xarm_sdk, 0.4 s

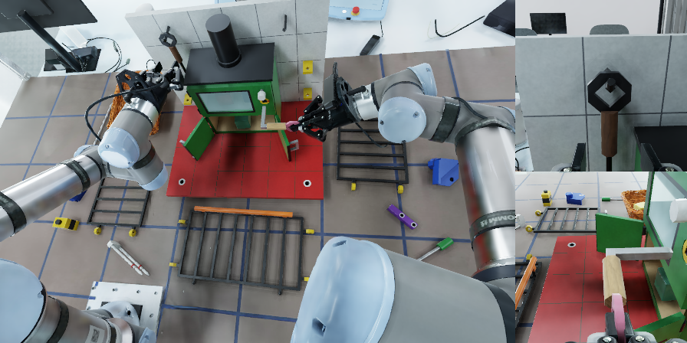R 559 -165 245, 0 86 -50, 100 0 -1, 7. L 682 177 364, 97 -2 -26, -3 -100 0, 46. Camera 160 -198 895, 37 18 -91, 7 -98 -16
right.set_servo_cartesian([558.6, -165.2, 244.5, -179.3, -59.7, 89.2])
right.set_gripper_position(64)
left.set_servo_cartesian([682.2, 176.9, 363.8, -179.8, -75.2, -1.6])
left.set_gripper_position(450)

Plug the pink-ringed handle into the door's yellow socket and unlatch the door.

right.set_servo_cartesian([572.0, -165.1, 244.7, -181.3, -59.2, 90.7])
right.set_gripper_position(3)
left.set_gripper_position(444)
